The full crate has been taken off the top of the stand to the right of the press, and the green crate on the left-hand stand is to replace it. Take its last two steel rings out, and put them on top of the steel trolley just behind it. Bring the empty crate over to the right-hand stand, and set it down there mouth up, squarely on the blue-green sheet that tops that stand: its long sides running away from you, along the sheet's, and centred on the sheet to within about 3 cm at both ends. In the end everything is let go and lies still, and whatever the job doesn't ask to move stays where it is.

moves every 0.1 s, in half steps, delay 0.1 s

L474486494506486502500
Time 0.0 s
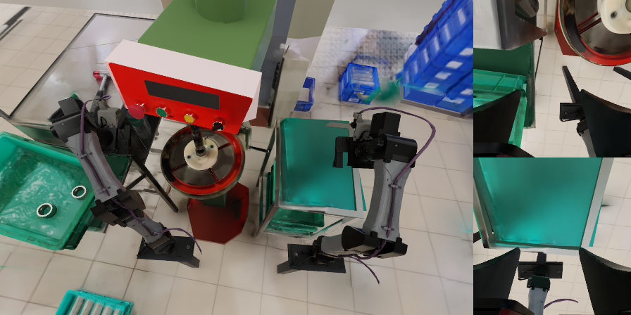C559 R596671340505586550600496497087 L393673359505587548600497494087

L449472488512474507500
L429458483519462509500
L421448482523458514500
L423444479523456514500
L427440477525454514500
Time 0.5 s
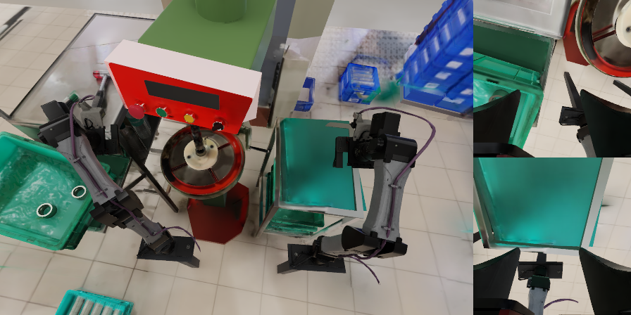C559 R596671340505586550600496497087 L379669356491583554599501515087

L428440475525454514495
L428442473525454514495
L428442471525454516500
L430442471527454516500
L432444469525454514500
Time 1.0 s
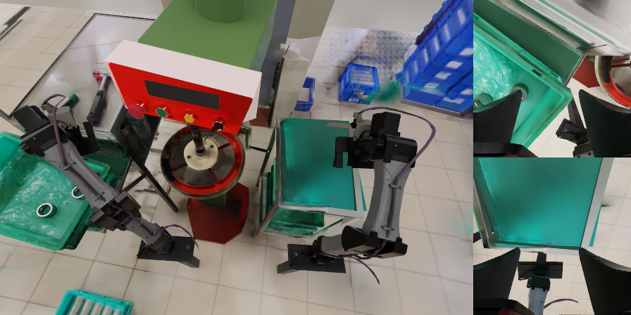C559 R596671340505586550600496497087 L363663353470575559592505540083

L434450465525452512500
L432456467523452512500
L430460467523452512500
L458472471516466507500
L462476471514468505495
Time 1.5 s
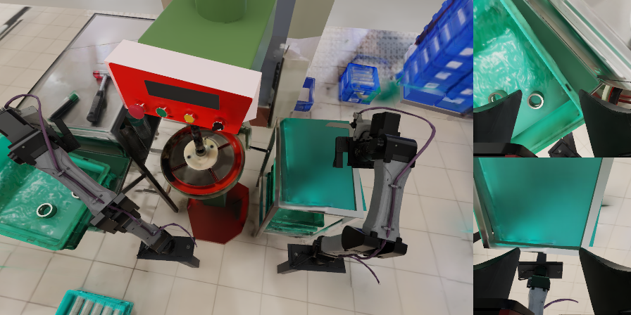C559 R596671340505586550600496497087 L347656349448563558577504564083

L462474473516470507495
L458472475515468509500
L474480476510476505500
L479478478510478505500
L477478480510480507500
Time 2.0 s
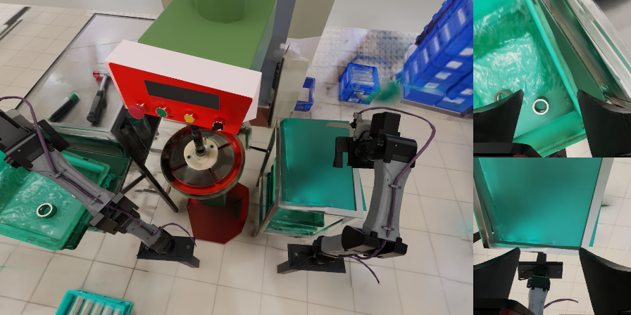C559 R596671340505586550600496497087 L339653346438558553566502575078

L475478482510480507500
L477482482508482505500
L479484484508484505500
L477484486508484505500
L475486486508484505500
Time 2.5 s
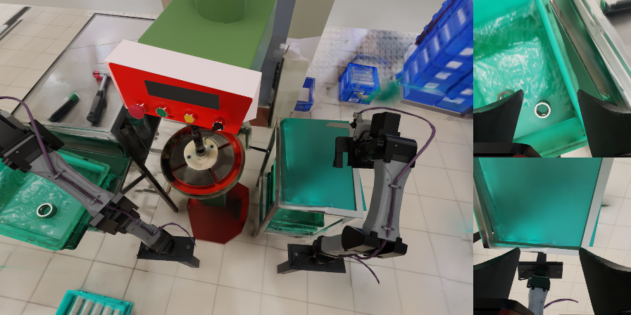C559 R596671340505586550600496497087 L335651344432555550559500581078

L477488486506486504500
L483490489504490504500
L488494493504492502500
L488494493502494502500
L490496493502494502500
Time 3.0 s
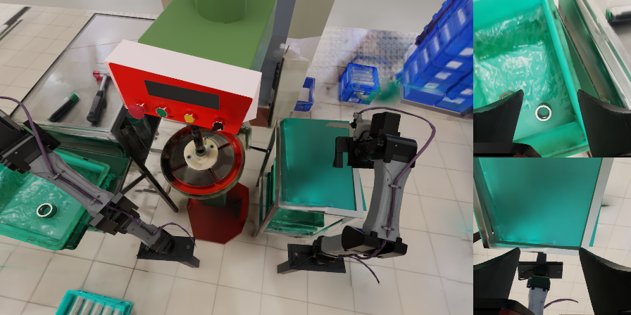C559 R596671340505586550600496497087 L333650343430552548556499583078

L490496493502494502500
L490496493
L492498493
L492498493
L492498493
L492496493
L492494493
L492494493
L492494493
L495514486500512504500
L497532480496528504500
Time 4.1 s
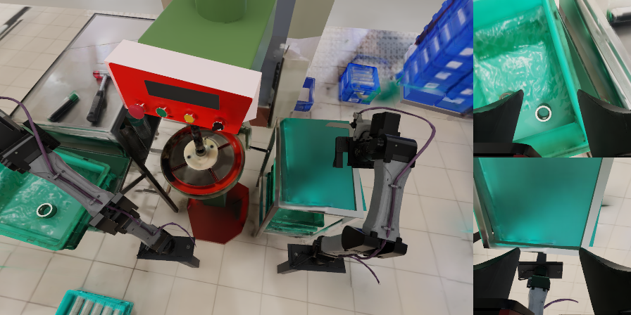C559 R596671340505586550600496497087 L332650342429552548555499584078

L510548473492544503500
L521536481493556510500
L529530488495562512500
L531528492495566514500
L528530494497568514500
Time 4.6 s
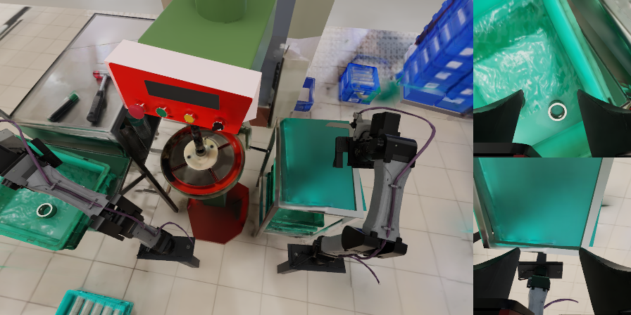C559 R596671340505586550600496497087 L332665336443556560573502568078

L526530494497568514500
L526530494499570516500
L526532494499570516500
L522540496497570514500
L516546497497568514500
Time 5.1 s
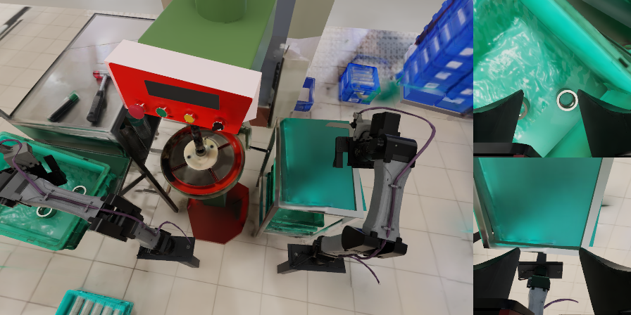C559 R596671340505586550600496497087 L337673332464558573591505541078

L508550497499568516500
L505540492503566520500
L498514500507550521500
L492504503508546525500
L496500504508544523500
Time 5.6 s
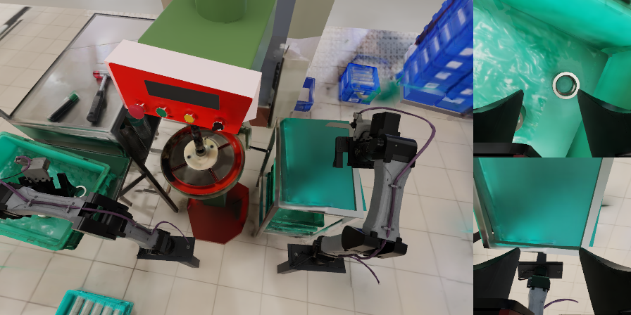C559 R596671340505586550600496497087 L342686329491562578600504508078

L496506500507542521500
L490500503509532519500
L488496503509526519500
L490494503509524517500
L492496503507522513500
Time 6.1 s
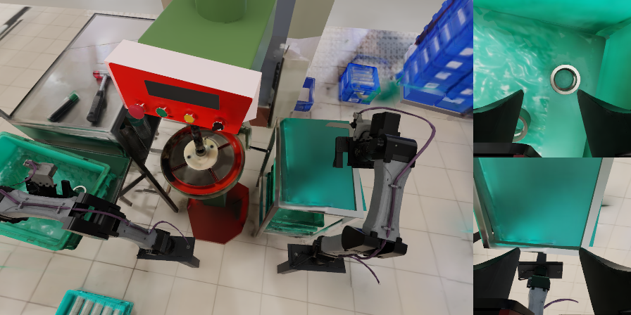C559 R596671340505586550600496497087 L344690328503563578599509488078

L492500503507522511500
L492500503507520511500
L490500501507520511500
L490496501507516511500
L490494503507510511500
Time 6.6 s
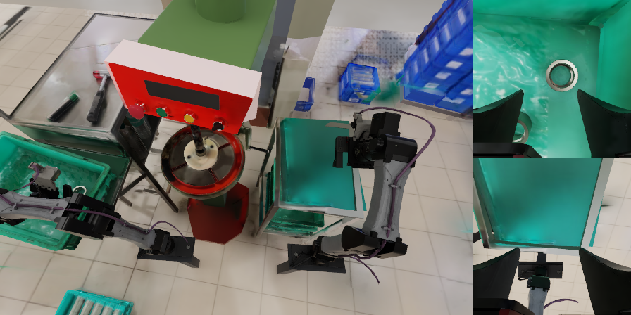C559 R596671340505586550600496497087 L345693327512563577597510477078

L490490505507506509500
L494488506508504507500
L494488506508502505500
L494488506508502505500
L494488506508502505500
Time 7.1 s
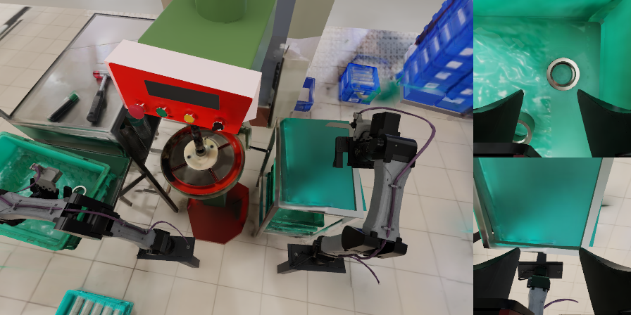C559 R596671340505586550600496497087 L344693326513563577596513474078

L494488506508500503500
L494488506508500503500
L494488506508500503500
L494488506508500503500
L494488506508500503500
L494488506508500503500
L496488506508500503500
L498492506
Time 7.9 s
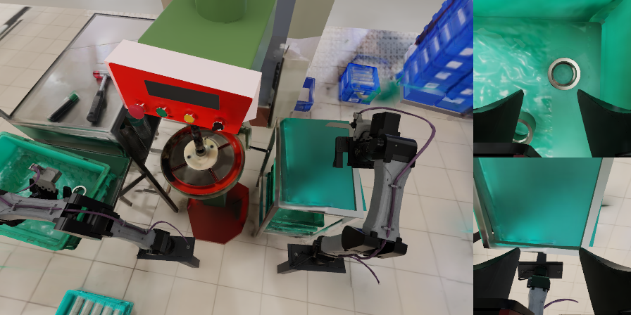C559 R596671340505586550600496497087 L344693327512562578596514474078

L498494504
L498496504
L498496502
hold
hold
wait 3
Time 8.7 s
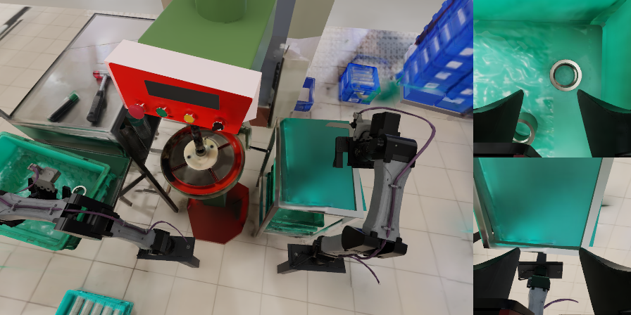C559 R596671340505586550600496497087 L344692327512561579595515474078

hold
hold
hold
L515520511499506490500
L530540524499512480500
L540556535500514474500
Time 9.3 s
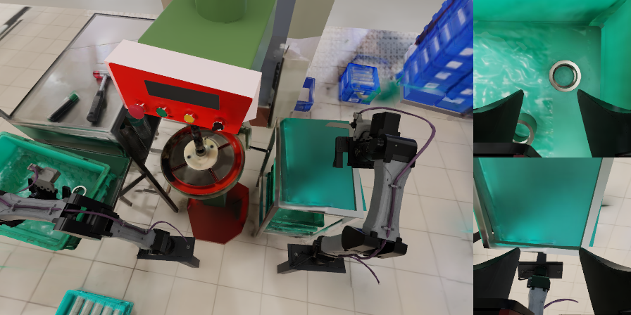C559 R596671340505586550600496497087 L344693327514560579596513474078

L547564539500516472500
L543556537500512478500
L534546534499508486500
L522528524502504500500
L521524514504502506500
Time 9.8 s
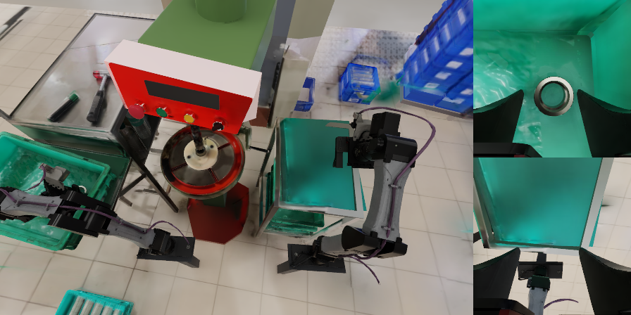C559 R596671340505586550600496497087 L349700334525556579594505467078

L524524506501502508460
L522522502503502510460
L522500498503502510460
L519478493503502512460
L510434497511496519460
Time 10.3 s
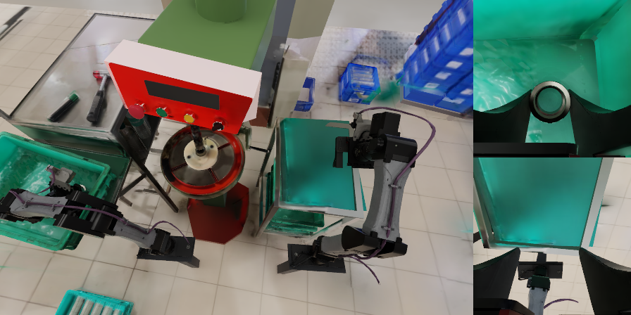C559 R596671340505586550600496497087 L350701335520553582593515468050

L504388496518488523460
L502350498526482526490
L500330502532480526490
L506330504534480522490
L512332507535482519490
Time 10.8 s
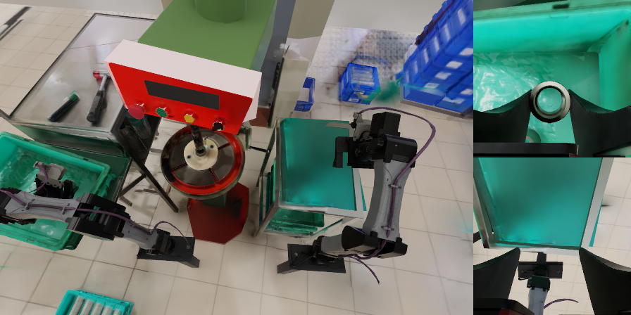C559 R596671340505586550600496497087 L348678334504544590592533480050

L517334513539482515490
L521334520541482511490
L532362528540484501490
L542394533539488489490
L550432536536490474490
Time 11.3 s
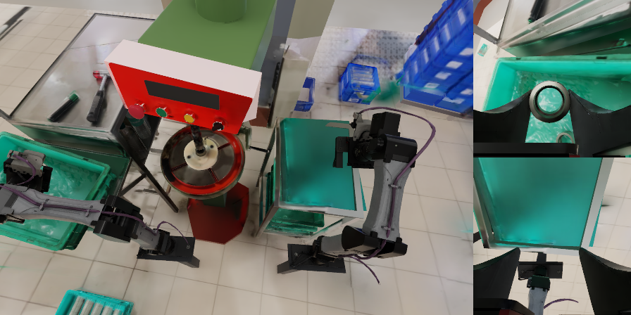C559 R596671340505586550600496497087 L343650336486522597583556499050

L547454539532492466490
L543468545533492462490
L539472547533490464490
L535476549533486464490
L527476546534484466490
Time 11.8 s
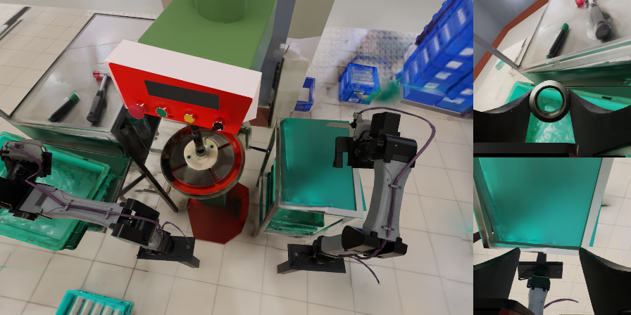C559 R596671340505586550600496497087 L348636345486500599583554512050

L519478545536480468490
L513482545538480469490
L507482545538478473490
L503478540540478475490
L502490534536478476490
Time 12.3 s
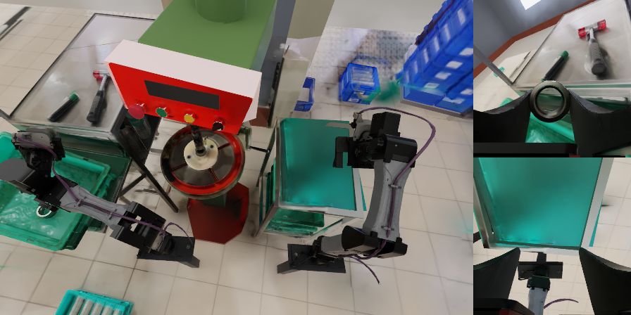C559 R596671340505586550600496496087 L353632357482480596587541525050

L500502524530478478490
L497510516523480480490
L497504510521482483490
L500498506519484487490
L500500504517484489490
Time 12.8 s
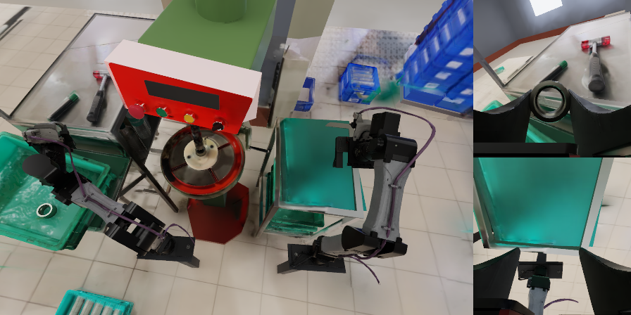C559 R596671340505586550600496496087 L353634363476472593589531533050

L500500504515486491490
L500500504515486491490
L500500504515488491490
L498502502513488491490
L496502498511490493490
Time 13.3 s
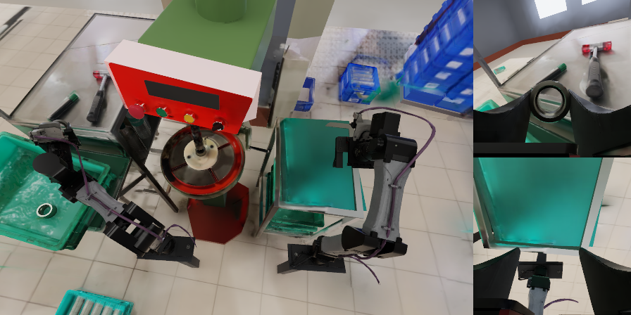C559 R596671340505586550600496496087 L353635366472468591589527537050

L496500496508490495490
L496500496508490495490
L496500496506492494490
L496500496506492494490
L498500494506492494490
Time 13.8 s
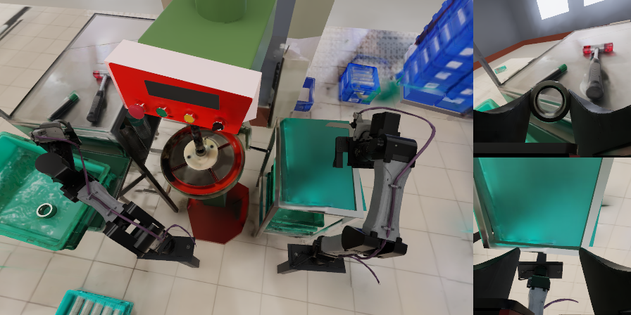C559 R596671340505586550600496496087 L353636366471467590589526538050

L498500494506492494490
L496500494506492494490
L498500494506492494490
L498500494506492494490
L498500494506492494490
L498500496506492494490
L498500494506492494490
L498494494506494496490
L500492494506494498490
L500492494506494498490
L493496514495498492490
L488500533483502483490
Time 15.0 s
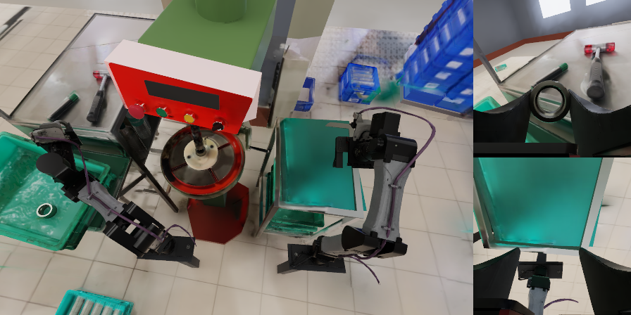C559 R596671340505586550600496496087 L352638366468470590590522539050

L483488549475506480490
L486470551477508488490
L488462551478510492490
L488466553476512494490
L488470555474512492490
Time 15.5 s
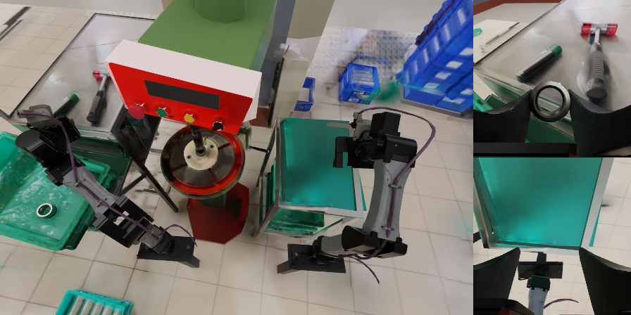C559 R596671340505586550600496496087 L347643377469497595595509531050

L488472557474512492490
L488474561476514494490
L486478563476514494490
L486492561480512497490
L488502561486508501490
